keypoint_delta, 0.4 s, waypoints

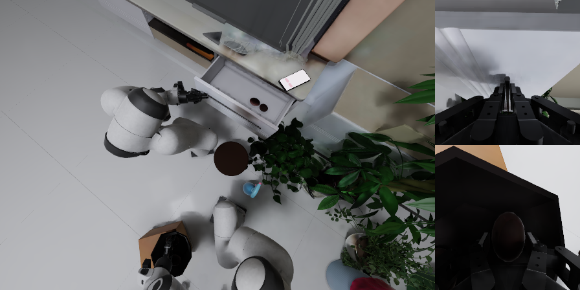R -235 828 -348, 3 91 41, 11 -41 91, 49. L -69 724 480, 100 3 7, 3 -100 3, 8. Camera 825, 1 97 23, 100 -1 0

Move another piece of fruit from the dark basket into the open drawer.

R497500498500502497501498505 L502501496500506496500491497
